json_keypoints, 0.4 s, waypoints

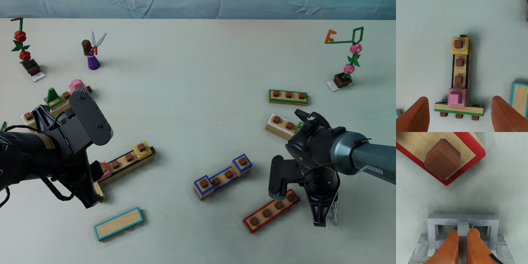R 202 -286 35, -10 -41 -91, 97 -25 0, 9. L 227 152 201, 42 -26 -87, -81 -53 -24, 53. Camera -11 -3 706, 48 -3 -88, -2 -100 2
{"right": {"points": [214.7, -236.6, 143.5, 188.1, -282.0, 34.6, 216.1, -289.1, 34.6]}, "left": {"points": [176.1, 182.6, 305.3, 197.1, 132.3, 192.3, 256.5, 171.4, 209.6]}}

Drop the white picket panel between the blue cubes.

{"right": {"points": [221.5, -232.5, 178.9, 203.4, -276.8, 68.4, 222.8, -281.6, 69.0]}, "left": {"points": [176.1, 182.5, 305.1, 196.8, 132.1, 192.1, 256.5, 171.4, 209.3]}}
